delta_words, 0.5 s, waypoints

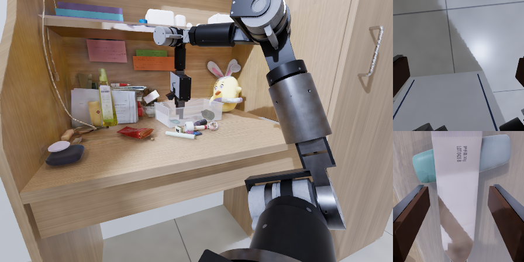R -74 173 782, -6 99 14, -36 -16 92, 42. L -355 315 -153, -3 100 -5, 28 -4 -96, 74. Base. Head -62 17. Camera 215, 0 31 95, 100 1 0

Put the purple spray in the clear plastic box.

R right 1 up 9 away 1 tipaway 0 close 2 L right 0 tipaway 0 B500500500 E501500
